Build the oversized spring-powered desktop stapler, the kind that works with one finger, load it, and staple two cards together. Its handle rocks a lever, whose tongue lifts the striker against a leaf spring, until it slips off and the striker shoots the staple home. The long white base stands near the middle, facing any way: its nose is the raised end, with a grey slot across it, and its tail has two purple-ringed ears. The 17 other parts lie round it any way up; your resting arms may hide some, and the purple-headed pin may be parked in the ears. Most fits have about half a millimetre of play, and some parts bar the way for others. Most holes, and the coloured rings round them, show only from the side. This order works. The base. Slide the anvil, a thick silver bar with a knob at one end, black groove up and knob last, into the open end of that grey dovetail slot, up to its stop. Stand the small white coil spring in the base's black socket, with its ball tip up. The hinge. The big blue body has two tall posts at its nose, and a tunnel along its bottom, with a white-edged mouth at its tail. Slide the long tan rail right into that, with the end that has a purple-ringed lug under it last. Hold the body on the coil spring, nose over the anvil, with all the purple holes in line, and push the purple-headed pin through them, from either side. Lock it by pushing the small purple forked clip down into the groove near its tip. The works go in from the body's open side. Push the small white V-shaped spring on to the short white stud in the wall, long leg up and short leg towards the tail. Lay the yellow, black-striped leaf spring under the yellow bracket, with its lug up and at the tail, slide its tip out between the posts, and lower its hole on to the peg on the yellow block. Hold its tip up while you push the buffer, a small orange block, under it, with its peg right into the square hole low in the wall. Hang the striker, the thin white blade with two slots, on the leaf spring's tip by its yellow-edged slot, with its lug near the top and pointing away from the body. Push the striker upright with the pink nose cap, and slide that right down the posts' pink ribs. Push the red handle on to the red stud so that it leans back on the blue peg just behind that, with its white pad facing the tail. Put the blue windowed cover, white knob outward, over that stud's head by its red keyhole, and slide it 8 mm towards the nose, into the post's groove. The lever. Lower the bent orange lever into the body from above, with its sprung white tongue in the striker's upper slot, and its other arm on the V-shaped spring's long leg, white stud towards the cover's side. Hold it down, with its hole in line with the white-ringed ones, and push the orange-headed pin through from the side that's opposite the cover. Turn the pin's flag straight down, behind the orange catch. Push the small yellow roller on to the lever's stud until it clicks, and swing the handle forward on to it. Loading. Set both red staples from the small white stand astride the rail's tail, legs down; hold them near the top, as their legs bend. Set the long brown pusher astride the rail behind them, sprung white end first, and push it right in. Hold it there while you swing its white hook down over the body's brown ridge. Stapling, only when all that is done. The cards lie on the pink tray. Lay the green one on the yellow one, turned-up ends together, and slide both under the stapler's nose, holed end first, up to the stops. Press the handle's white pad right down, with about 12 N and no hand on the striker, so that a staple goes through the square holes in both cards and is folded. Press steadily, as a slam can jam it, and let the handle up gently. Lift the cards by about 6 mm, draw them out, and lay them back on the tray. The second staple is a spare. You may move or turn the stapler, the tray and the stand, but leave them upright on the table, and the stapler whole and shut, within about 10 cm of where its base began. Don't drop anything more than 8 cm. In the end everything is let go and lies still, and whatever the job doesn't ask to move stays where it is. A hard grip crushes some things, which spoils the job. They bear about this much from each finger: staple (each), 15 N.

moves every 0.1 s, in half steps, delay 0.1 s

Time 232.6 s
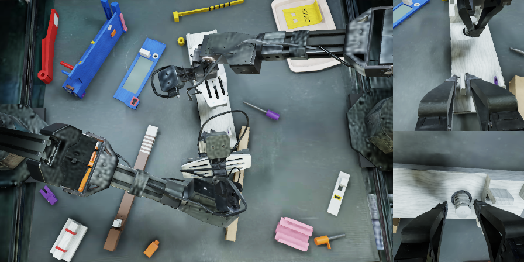C576 R513714328506600502479499598031 L502710300487547587599498516006

R489448502501500507500
R491464502
R491476502
R491478502
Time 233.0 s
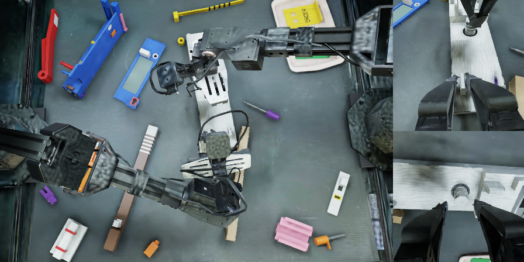C576 R513710328505600502479499598031 L502710300487547587599498516006

R491480502
R493480504
R494484502
R496490501
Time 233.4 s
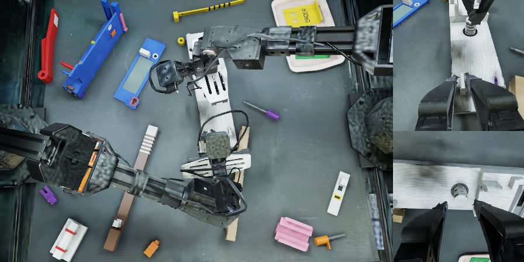C576 R512708328503600502479498598031 L502710300487547587599498516006

hold
hold
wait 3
R500500500499500499509 L500500500500500500521
R500500500499500499509 L500502500500500500521
